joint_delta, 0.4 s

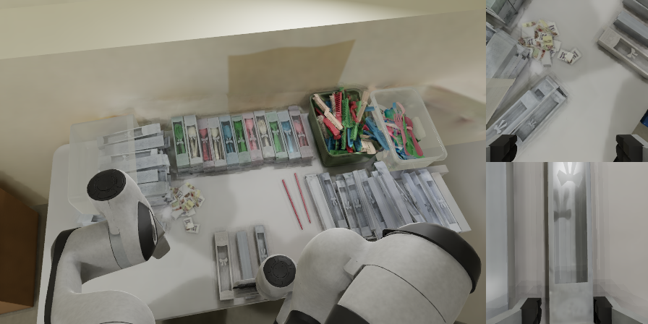R joints 48 19 -4 -165 -19 184 99, 211 -62 17, 0 0 -100, 16 -99 0, 40. L joints 32 -38 -45 -167 -36 132 110, 317 269 213, 1 0 -100, -71 -70 0, 77. Camera 71 30 1062, 47 -1 -88, 3 -100 2

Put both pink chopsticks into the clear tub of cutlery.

R237393672522574363312517 L500500500500500500500501
